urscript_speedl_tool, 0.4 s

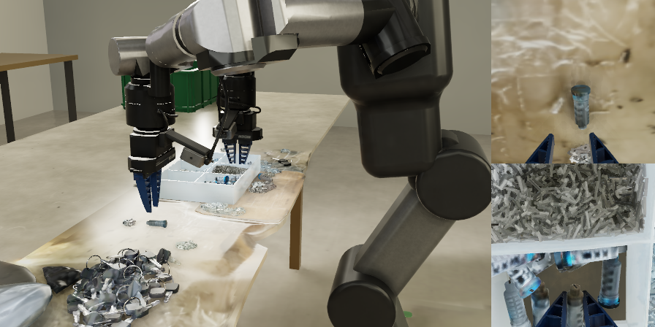R -20 384 1324, 0 100 0, -96 0 29, 11. L -179 357 988, 0 100 2, -25 2 -97, 26. Camera 401, 0 27 96, 100 0 0

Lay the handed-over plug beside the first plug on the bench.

speedl(in_tool([0.002, 0.002, -0.081, -0.02, 0.02, -0.04]), a=5) # right
rq_move(255) # right
speedl(in_tool([-0.006, -0.099, -0.078, 0.23, 0.03, -0.02]), a=5) # left
rq_move(188) # left
